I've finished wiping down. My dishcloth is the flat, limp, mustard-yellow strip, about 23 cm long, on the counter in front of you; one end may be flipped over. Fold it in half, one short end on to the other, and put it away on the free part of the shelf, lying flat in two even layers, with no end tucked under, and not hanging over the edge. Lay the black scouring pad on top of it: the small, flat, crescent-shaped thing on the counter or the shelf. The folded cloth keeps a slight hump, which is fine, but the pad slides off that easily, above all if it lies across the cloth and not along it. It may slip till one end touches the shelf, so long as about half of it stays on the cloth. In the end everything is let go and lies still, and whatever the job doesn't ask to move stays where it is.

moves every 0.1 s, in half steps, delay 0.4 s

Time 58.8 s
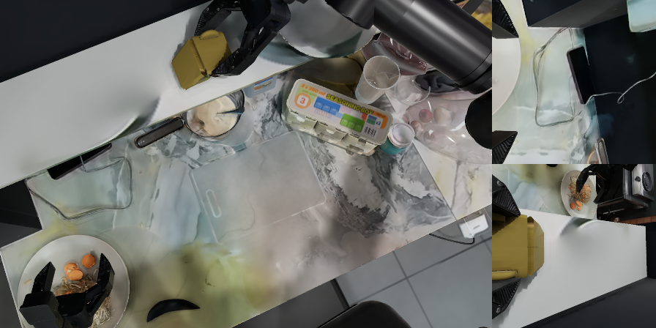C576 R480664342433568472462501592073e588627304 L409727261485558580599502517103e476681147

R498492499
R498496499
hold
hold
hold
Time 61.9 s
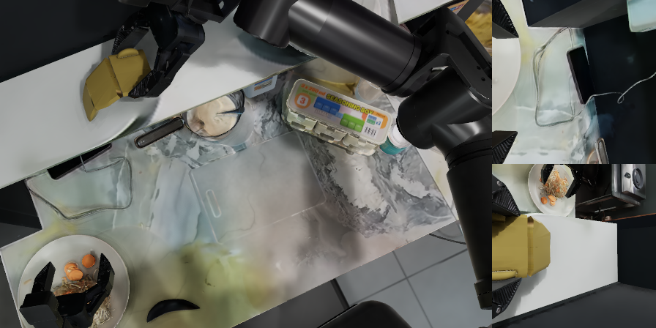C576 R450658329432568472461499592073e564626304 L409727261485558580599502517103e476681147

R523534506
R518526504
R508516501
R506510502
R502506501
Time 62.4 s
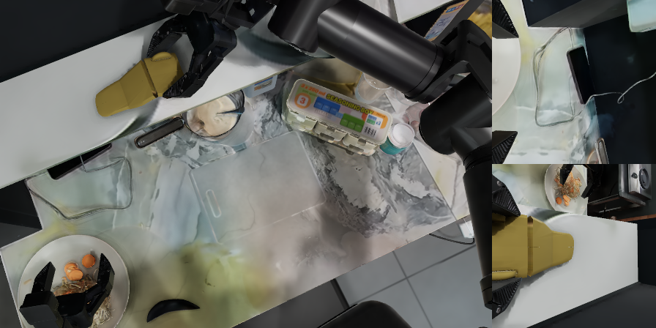C576 R459668333432568472461499592073e573631304 L409727261485558580599502517103e476681147

R502506501
R502506501
R502506501
R502506501
R502504501
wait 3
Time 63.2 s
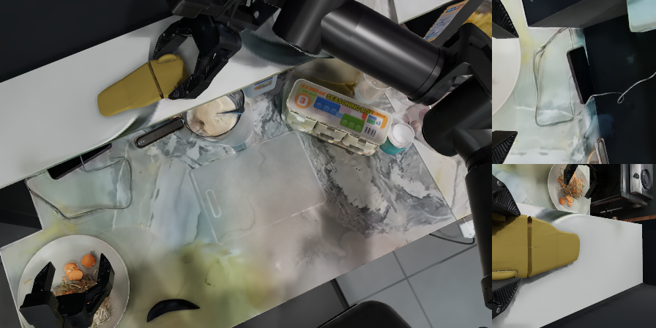C576 R461671333432568472461500592073e575633304 L409727261485558580599502517103e476681147

R500500500501500498520
R500500500500500500520
R500498500500500500516
R498496499500500500507
hold
hold
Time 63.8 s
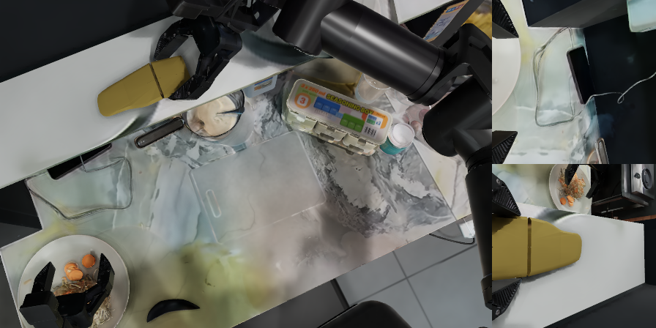C576 R462671334433568472461500592081e575633304 L409727261485558580599502517103e476681147

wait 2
R504482501 L508476503498512499500
R509464503 L515450507496522499500
R528442509502502501500 L518412515496536501500
R544432513501504503500 L525392519496546499500e377470484
R574444518501512503500 L522380524497542503500e372468498
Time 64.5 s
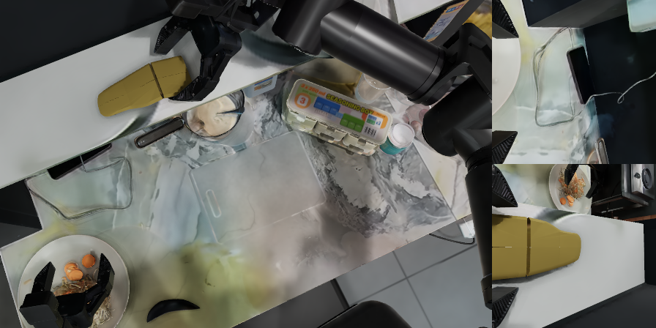C576 R462671333433568472461500592092e575632304 L409727261487558580599502515103e474680147

R595464519501516503500 L523386527496536505500
R608478519501518503500 L530384535499530504500
R607486514499518502500e592516476 L527384539501524504500
R607486514500518500500e588516470 L530382544503522505500
R606486512499516502500 L532382544503522505500
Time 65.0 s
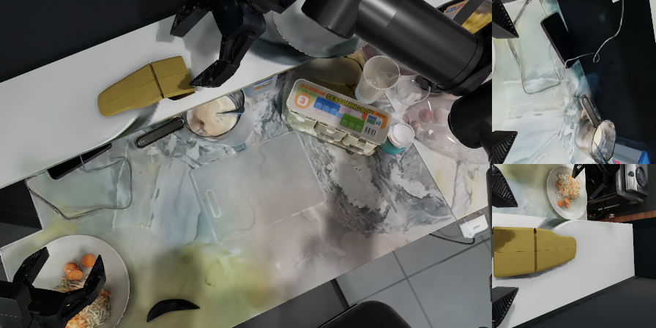C576 R473658336431568475466500594092e585628304 L417706264514562577599498483103e452675146

R607484514499516502500 L532386551502524507500
R610486518499518502500 L529388558502524507500
R608486517500520500500 L525398570497516501500
R608486517502518501500 L523406577496506501500
R606486516502518501500e573484446 L520406587497484495483
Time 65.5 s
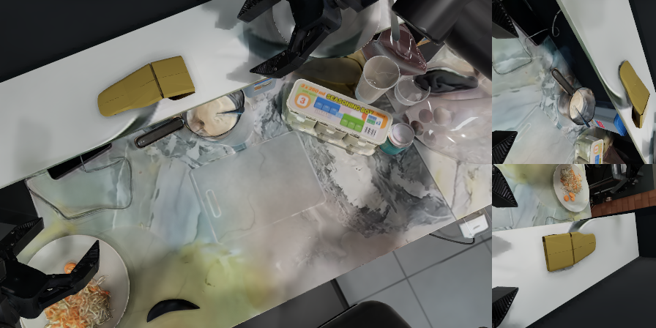C576 R496653339427566485479500598092e606629299 L425682271529563572594497465103e431671157

R566496511500512500500e540494467 L507448555492478497483
R565496507498510499500 L499458559480456489485e434372558
R576494506497510501500 L503458579470438484480e436346567
R589488517502516501500 L502450602463422477486e446344592
R565496513501512498500 L489452621454404472476e464358621
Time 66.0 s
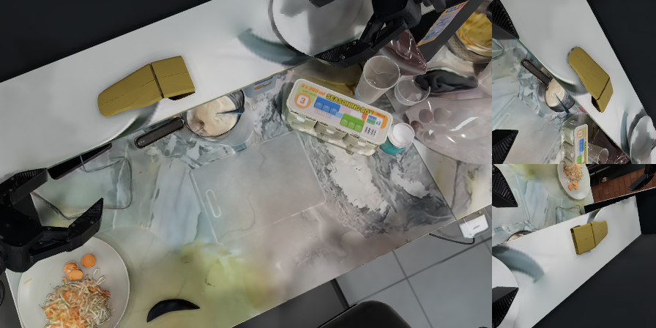C576 R524648344424565498496499600092e628624286 L433662288536566566590495456097e411656183

R546500507499508497500 L470460633445388469483e486376645
R521502501 L456474631436382470479e503390655
R511504504 L449492622429384472486e518402660
L448508592431400479487e524412638
L458516564439424486492e524424611
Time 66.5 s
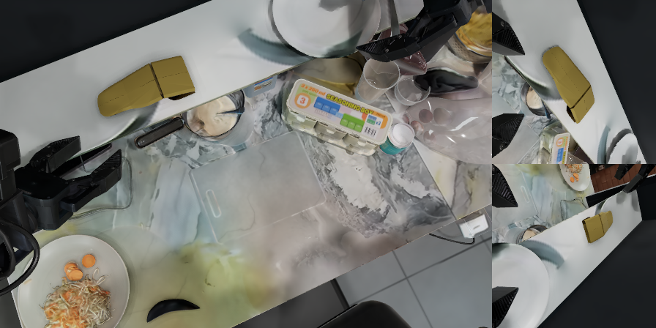C576 R540646346423564504505500600092e637618277 L441659303530566569595486471068e405643194

L477508530463460496500e516448566
L496490513493490502500
L497492503
hold
hold
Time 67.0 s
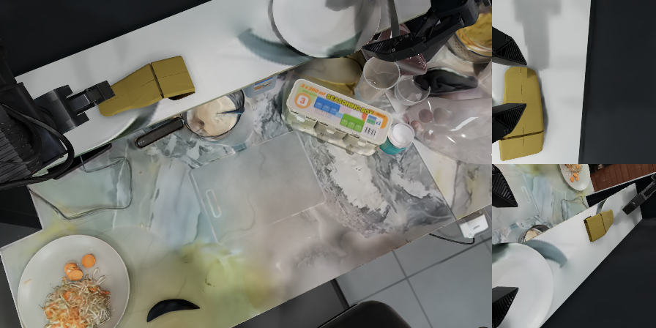C576 R542646346423564505506501600092e638616275 L436658322506584554589471534047e407630215

hold
L496522501499500504500
L495540503
L500548500497502503500
L501530498
L503522499e494490494
L502524501499500502500e494490492
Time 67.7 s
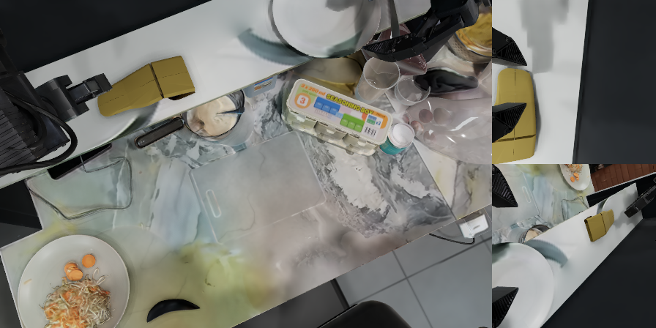C576 R542646346424564505506501600092e638616275 L435659324503585553589474537046e408628218

L494520498
L500516500
L499516502
L500518500497500501500
L500518500
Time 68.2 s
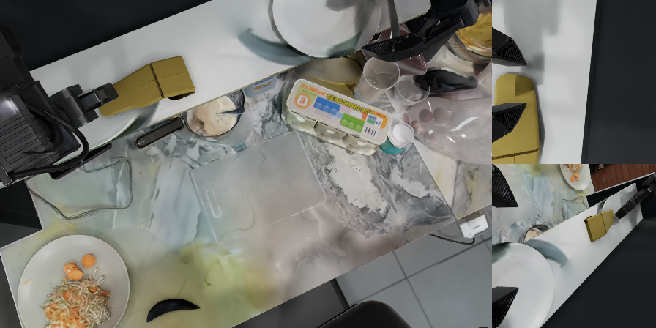C576 R542646346424564505506501600092e638616275 L435666324502586552590476537046e407628216

L500516500
L502510501500500500460
L500506500500500500460
L503504499500500500463e498492499
L501506498497500501482e498492499
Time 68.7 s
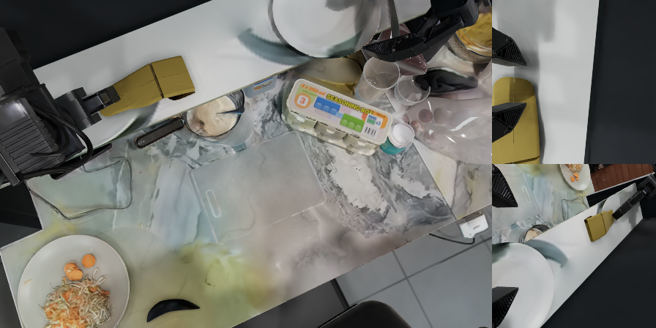C576 R542646346424564505506501600092e638616275 L434670324500586551590477537046e407629216

L503506497497502501492
L503506499498502499492
L501504498500500500492
L501504498
L501504498
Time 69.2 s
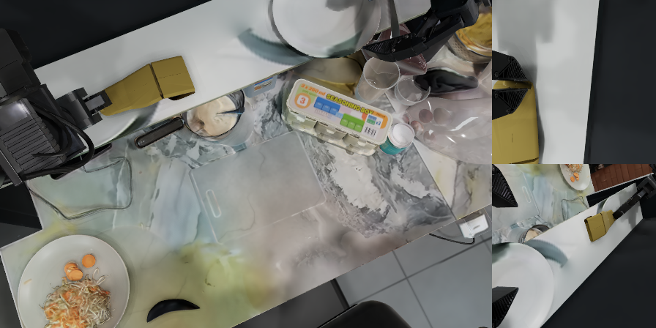C576 R542646346424564505506501600092e638616275 L434670324500586551590478537009e407629216

L501504498
L501504498
L501504498
L501504498
L501504498
